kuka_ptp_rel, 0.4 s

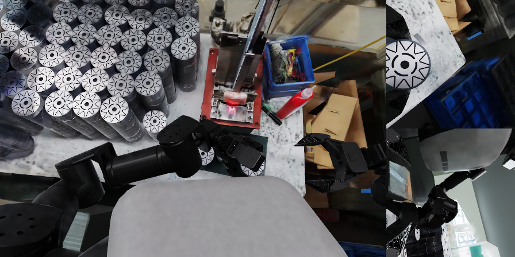R joints -13 -68 44 -87 -74 -24 95, 269 -225 250, -24 96 12, 95 26 -18, 92. L joints -25 19 -61 -112 -23 36 -65, 269 -159 72, -14 -66 -74, -90 39 -17, 74. Camera 147 20 849, 26 5 -96, 18 -98 0

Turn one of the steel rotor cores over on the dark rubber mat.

R: PTP_REL {A1 0.00, A2 -0.71, A3 -0.19, A4 -0.47, A5 0.13, A6 -0.56, A7 -0.32}
R: GRIP(92.4)
L: PTP_REL {A1 -3.84, A2 -2.80, A3 -3.44, A4 1.63, A5 -2.55, A6 5.87, A7 -4.22}
L: GRIP(57.5)
